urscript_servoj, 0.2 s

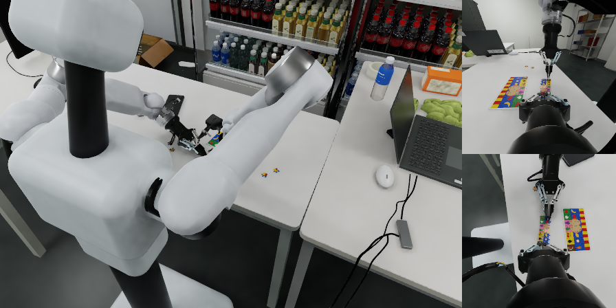R joints 50 74 -120 100 91 -22 -11, 442 -29 19, 9 26 -96, 99 -15 5, 3. L joints -14 -52 90 -63 -65 -24 54, 486 58 9, -12 -86 -50, -99 15 0, 8. Camera -308 -466 978, 62 32 -71, 46 -89 0
servoj([0.8803, 1.2873, -2.0928, 1.7402, 1.5840, -0.3922, -0.1891]) # right
rq_move(245) # right
servoj([-0.2356, -0.9093, 1.5745, -1.1028, -1.1302, -0.4270, 0.9441]) # left
rq_move(231) # left

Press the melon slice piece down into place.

servoj([0.8829, 1.2838, -2.0909, 1.7446, 1.5822, -0.3885, -0.1850]) # right
rq_move(203) # right
